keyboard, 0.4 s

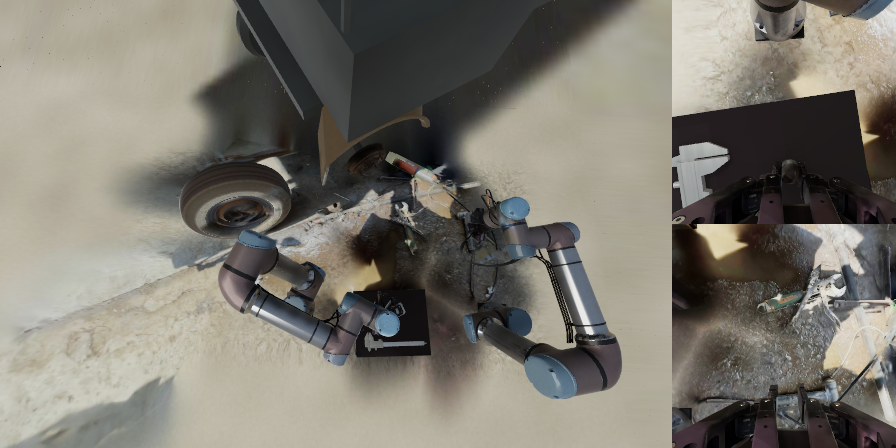R 568 1179 253, -1 100 0, 8 0 100, 24. L 160 1240 -101, 1 100 0, 13 0 99, 19. Camera 1480, 0 97 23, 100 0 0

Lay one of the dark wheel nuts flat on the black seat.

L> z16
